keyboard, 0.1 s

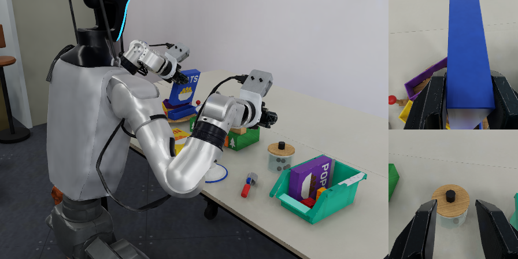R 167 354 888, 59 38 71, 76 2 -65, 30. L -35 381 1272, 48 53 69, 68 27 -68, 24. Camera 526, 0 40 92, 100 0 0

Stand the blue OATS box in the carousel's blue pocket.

L> x24
